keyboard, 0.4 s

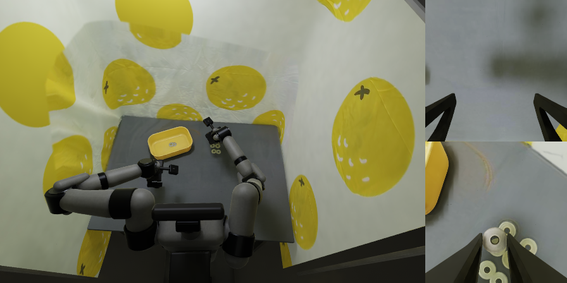R 12 1096 761, -32 84 44, 81 0 59, 29. L -249 1039 468, -2 100 1, 6 1 -100, 89. Camera 1167, 2 83 55, 100 -2 0

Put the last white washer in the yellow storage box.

R> a113 r18 i2 e5 j4 x10
